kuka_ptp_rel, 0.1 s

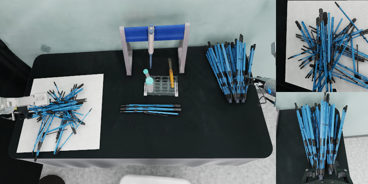R joints 40 69 -41 -98 101 46 -35, 531 -396 182, 64 -2 -77, -5 -100 -2, 40. L joints -128 90 137 -91 -4 14 -62, 413 520 163, 30 4 -95, -93 -19 -30, 37. Camera 152 -11 876, 42 10 -90, 3 -100 -9

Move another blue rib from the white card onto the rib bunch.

R: GRIP(39.5)
L: PTP_REL {A1 0.71, A2 1.30, A3 0.94, A4 -1.58, A5 0.02, A6 1.18, A7 3.73}
L: GRIP(38.5)
